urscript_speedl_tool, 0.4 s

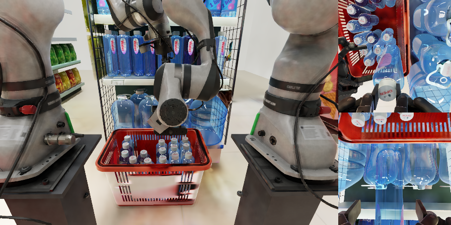R 6 286 726, -2 34 94, -100 0 -2, 89. L 6 168 783, 21 98 -1, 5 0 100, 30. Camera 735, 0 39 92, 100 -1 0

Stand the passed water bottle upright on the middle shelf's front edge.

speedl(in_tool([-0.002, 0.006, 0.023, 0.00, 0.00, 0.00]), a=5) # right
rq_move(0) # right
speedl(in_tool([0.001, -0.001, 0.000, 0.00, 0.00, 0.00]), a=5) # left
rq_move(255) # left
